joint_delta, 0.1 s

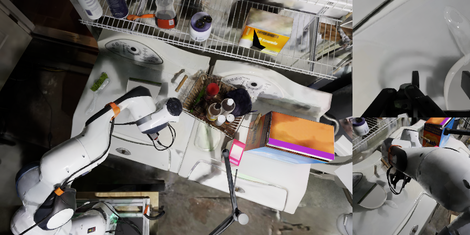R joints 15 24 -58 -109 43 104 -11, 499 -272 150, 9 40 -91, 74 58 33, 52. Camera 259 -409 1210, 22 0 -98, -1 -100 0

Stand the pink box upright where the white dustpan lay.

R433488482450611480577500
